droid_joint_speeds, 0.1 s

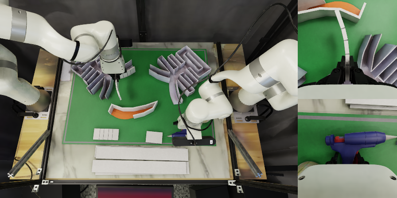R joints 25 -7 -23 1 30 -69, -134 -231 33, 0 -1 -100, -2 100 -1, 36. L joints 15 0 -51 -13 54 -69, 76 107 133, -18 0 -98, -4 100 0, 7. Camera -332 -57 970, 34 1 -94, 0 -100 -1

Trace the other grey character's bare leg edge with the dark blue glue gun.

[-0.29, -0.48, -0.29, 0.21, 0.88, 0.14, 0.75, 0.00, 0.00, 0.00, 0.00, 0.00, 0.00, 1.00]
